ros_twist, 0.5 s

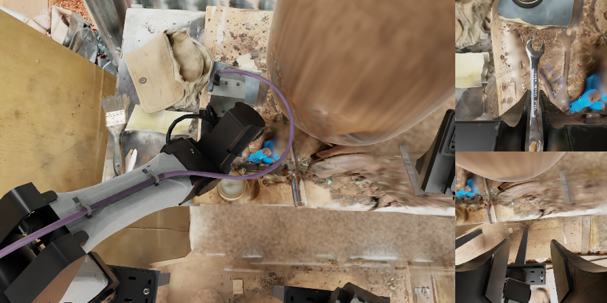R 222 -281 317, 63 -1 -78, -1 -100 0, 49. L 331 28 83, 76 -3 -65, -3 -100 1, 9. Camera 55 1 778, 32 2 -95, 11 -99 1

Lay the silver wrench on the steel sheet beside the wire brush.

right_twist: {linear: {x: 0.000, y: 0.000, z: 0.000}, angular: {x: 0.00, y: 0.00, z: 0.00}}
right_gripper: {position: 0.050}
left_twist: {linear: {x: -0.046, y: 0.095, z: 0.018}, angular: {x: 0.00, y: 0.06, z: 0.12}}
left_gripper: {position: 0.000}
